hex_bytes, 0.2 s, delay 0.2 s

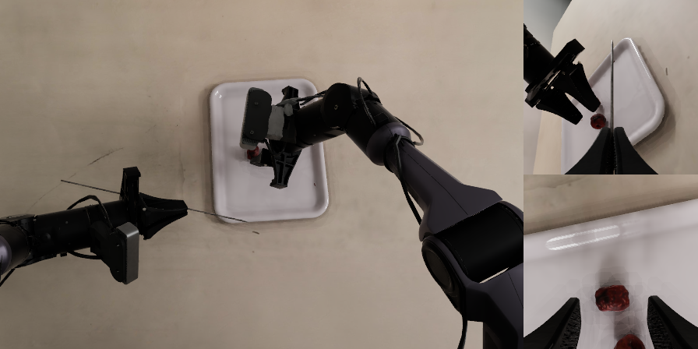R -2 834 306, -52 85 6, 13 1 99, 45. L -127 779 185, 87 40 28, -15 77 -63, 2. Camera 883, 0 96 29, 100 0 0

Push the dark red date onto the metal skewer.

8027F087D800800800989800800800800800800FFF
